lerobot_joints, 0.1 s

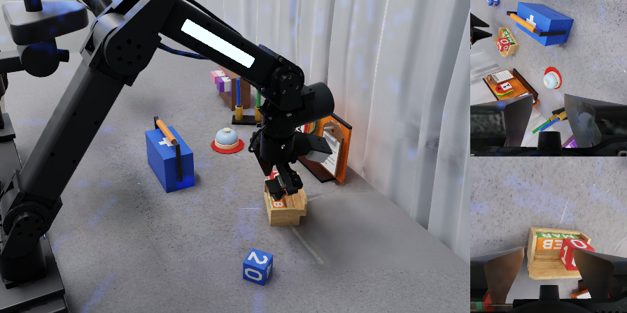R joints -2 124 92 -49 -14 14, 441 -229 97, 12 23 -97, 24 94 25, 63. L joints 23 98 74 -63 46 3, 342 259 236, 31 -65 -70, -20 67 -71, 35. Camera 23 -833 611, 41 74 -53, 87 -49 0
{"right_j1.pos": -2.2, "right_j2.pos": 124.3, "right_j3.pos": 92.3, "right_j4.pos": -48.7, "right_j5.pos": -13.6, "right_j6.pos": 13.9, "right_grip.pos": 75, "left_j1.pos": 22.6, "left_j2.pos": 97.6, "left_j3.pos": 74.5, "left_j4.pos": -62.5, "left_j5.pos": 46.4, "left_j6.pos": 2.7, "left_grip.pos": 42}

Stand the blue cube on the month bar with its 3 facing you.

{"right_j1.pos": -6.2, "right_j2.pos": 115.6, "right_j3.pos": 76.0, "right_j4.pos": -32.7, "right_j5.pos": -18.2, "right_j6.pos": 4.4, "right_grip.pos": 77, "left_j1.pos": 22.6, "left_j2.pos": 97.6, "left_j3.pos": 74.5, "left_j4.pos": -62.5, "left_j5.pos": 46.4, "left_j6.pos": 2.7, "left_grip.pos": 43}
